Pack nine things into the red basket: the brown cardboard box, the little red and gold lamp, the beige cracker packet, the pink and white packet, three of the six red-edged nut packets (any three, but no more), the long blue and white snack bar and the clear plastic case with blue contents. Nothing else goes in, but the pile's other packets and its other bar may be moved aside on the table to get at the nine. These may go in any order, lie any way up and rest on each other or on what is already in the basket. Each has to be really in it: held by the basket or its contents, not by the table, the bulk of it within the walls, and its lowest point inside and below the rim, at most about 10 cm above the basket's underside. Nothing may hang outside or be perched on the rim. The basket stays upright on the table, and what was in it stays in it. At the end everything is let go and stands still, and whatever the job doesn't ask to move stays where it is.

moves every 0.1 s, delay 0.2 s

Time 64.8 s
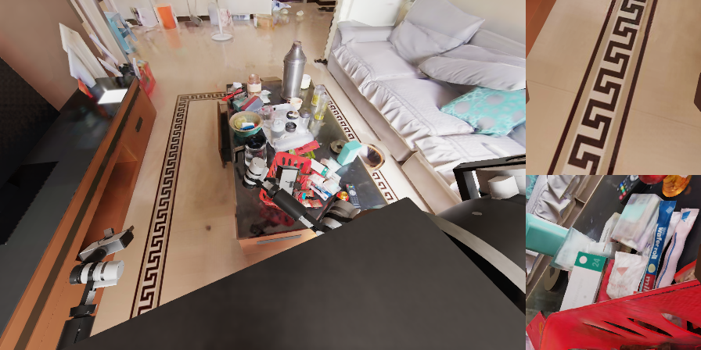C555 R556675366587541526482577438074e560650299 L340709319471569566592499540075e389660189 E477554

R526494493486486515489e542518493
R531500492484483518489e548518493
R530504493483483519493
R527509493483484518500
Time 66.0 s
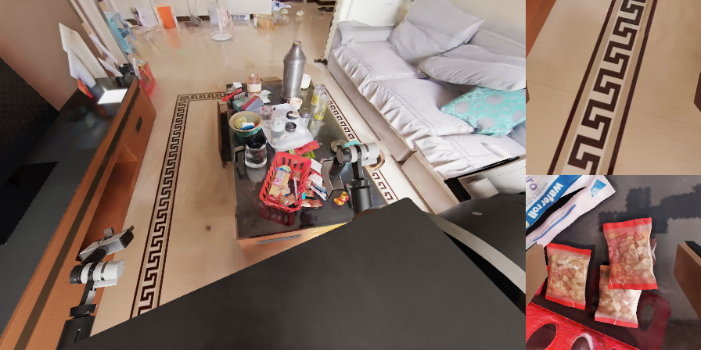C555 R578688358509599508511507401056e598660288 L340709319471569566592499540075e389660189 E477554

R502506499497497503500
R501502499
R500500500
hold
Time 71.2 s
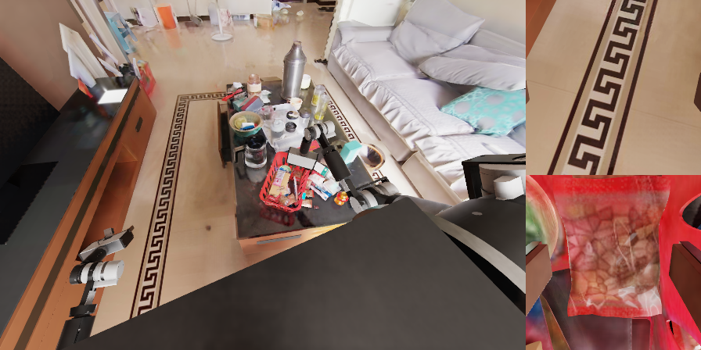C555 R551702398501600506594501467052e595648326 L340709319471569567592499540075e389660189 E477554

R500489500
R500478499
R503465499501490500500
R506455498502481499500
R524461492504475499517
R542470485505471500517
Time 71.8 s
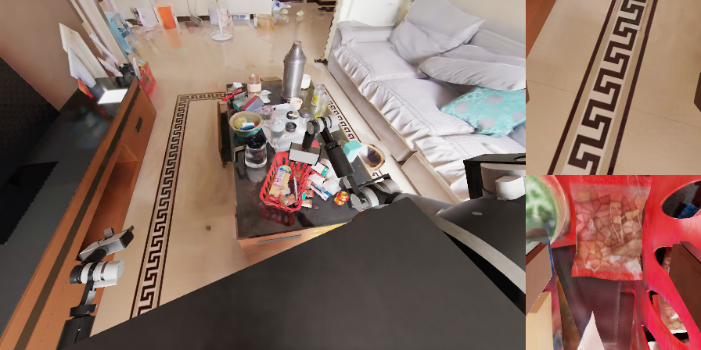C555 R552690397501600506597500478052e598647328 L340709319471569567592499540075e389660189 E477554

R552484480504476499500
R556494479503480499500
R558500477502482499500
R558504476502483499500
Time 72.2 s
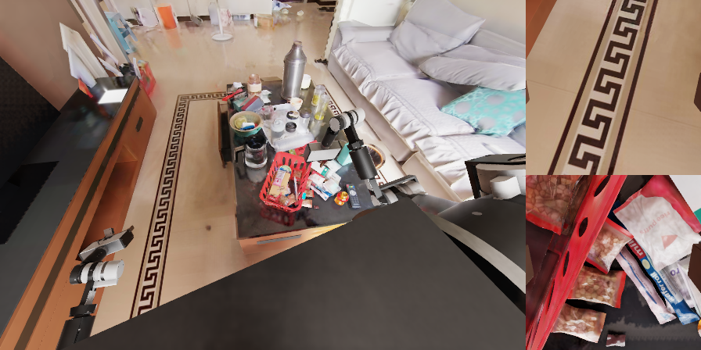C555 R570678389498599512598500518068e618647325 L340709319471569567592499540075e389660189 E477554

R551510479503480499500
R544514482503477499500
R527514488501483499500
R511512495501489499500e513498488
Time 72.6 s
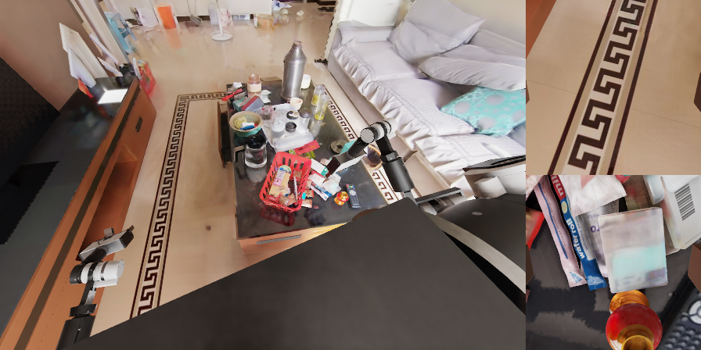C555 R592681380494599516588498547068e643645312 L340709319471569567592499540075e389660189 E477554

R503506498501495499500
hold
hold
hold
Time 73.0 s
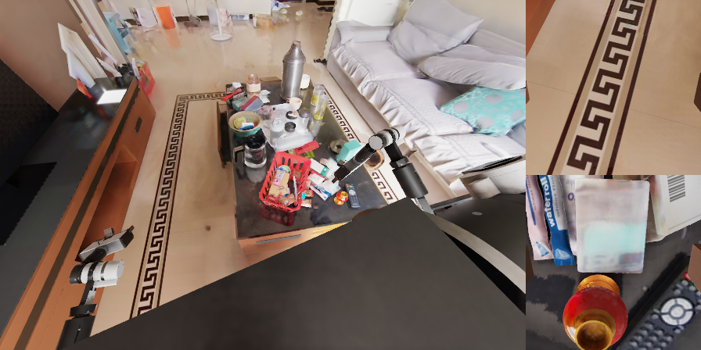C555 R597684378493598516581496559068e651643305 L340709319471569567592499540075e389660189 E477554

hold
R504511496499500502500
R508522492498501503500
R510532489497502503500
R509538489497502503500
R505534493
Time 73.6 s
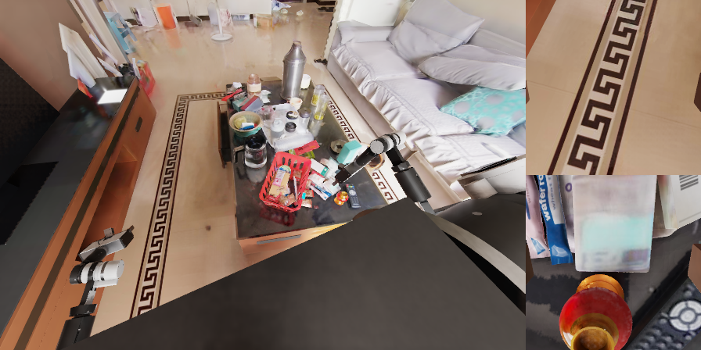C555 R599691376490598515581499558068e653644301 L340709319471569567592499540075e389660189 E477554

R500529499
R498521501
R498515500
R499508500500500500495
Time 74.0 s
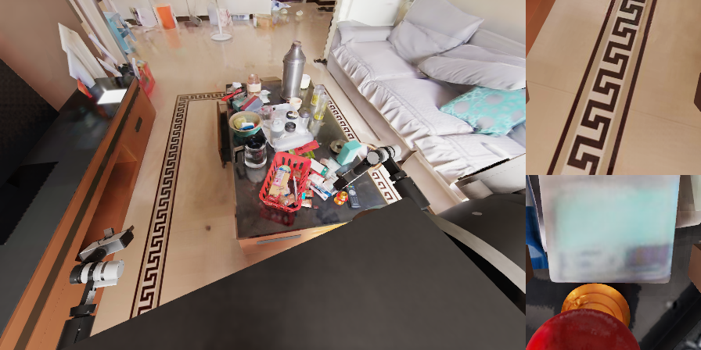C555 R601704374488598513582502557068e653645295 L340709319471569567592499540075e389660189 E477554

R500502500500500500495
R500500500500500500492
R500500500500500500492
R500500500500500500492
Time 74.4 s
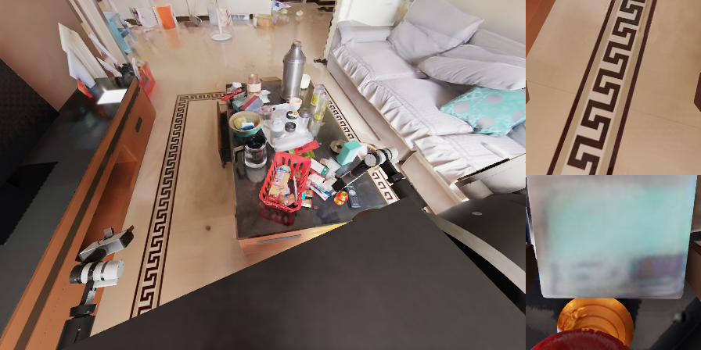C555 R600707374488598513582502557061e652646294 L340709319471569567592499540075e389660189 E477554

R500500500500499500495
R500501500500500500495
R500501500500500500506
hold
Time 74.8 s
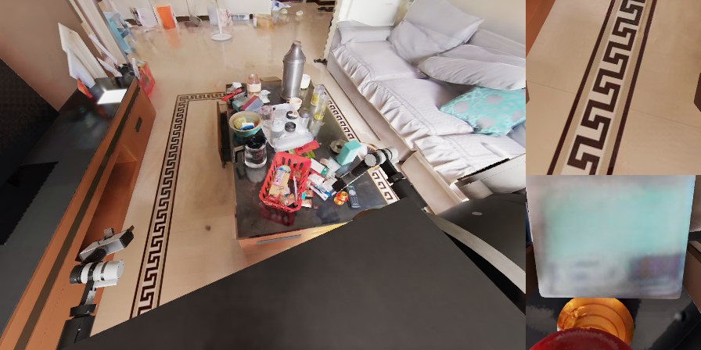C555 R600707374488598513582502557059e652646294 L340709319471569567592499540075e389660189 E477554

hold
hold
R500490498
R500480496
R498469495
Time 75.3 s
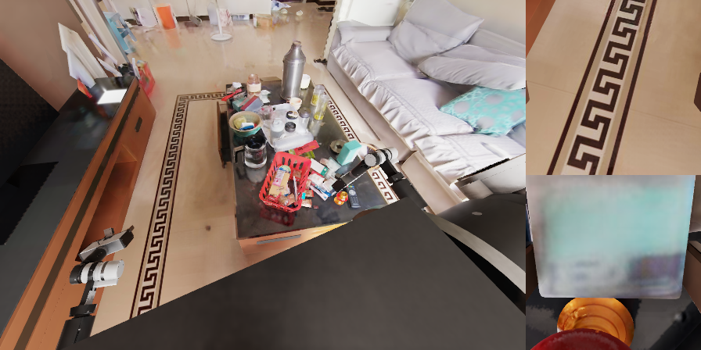C555 R600706374488598513582502557059e653646294 L340709319471569567592499540075e389660189 E477554

R495460494
R490451501501511500500
R486445505501522500500
R466458516502524500500
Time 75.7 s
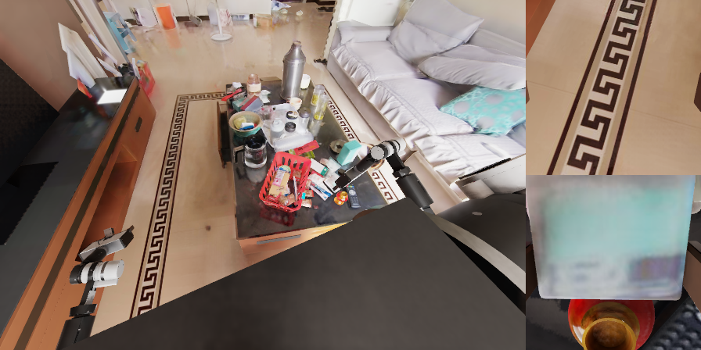C555 R599691371489599513584502554059e652645298 L340709319471569567592499540075e389660189 E477554

R448473525502524500500
R441485526501520500500
R437493527501517500500
R438502526500518500500
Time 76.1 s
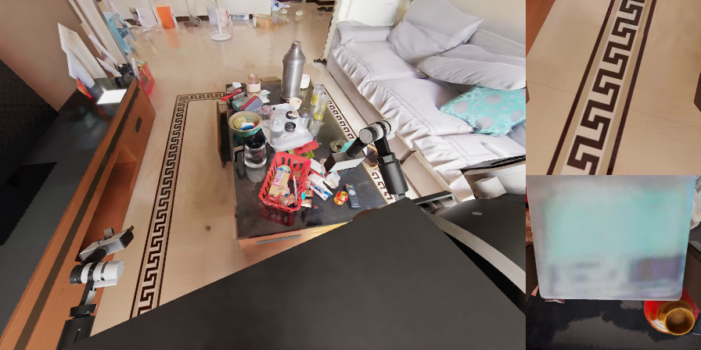C555 R584676378496599517598501520059e633648313 L341709317471569566591499541075e391660187 E477554

R440507526500518501500
R451521520501523500500
R461535516501528499500
R479536506499517500500
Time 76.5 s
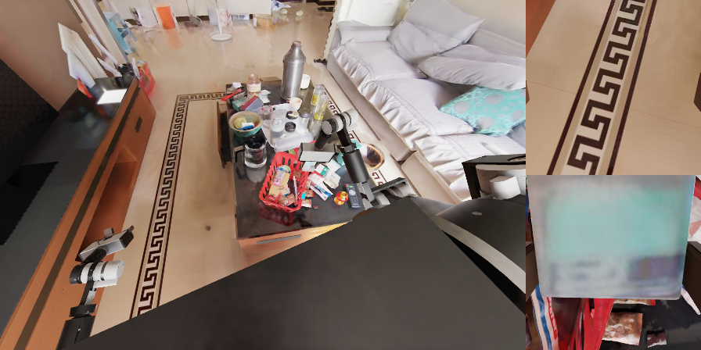C555 R558679391502598518599500489059e605649324 L340709319471569566592499540075e389660189 E477554

R495532499499506500500
R500524499
R500516499
R500509499
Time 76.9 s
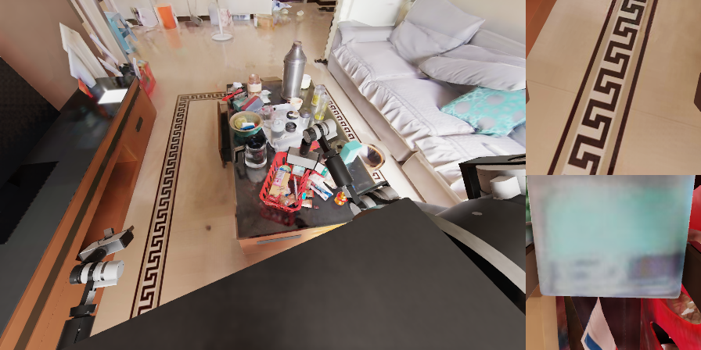C555 R550693394506598517595500468059e595650321 L340709319471569566592499540075e389660189 E477554

R500502499
hold
hold
hold
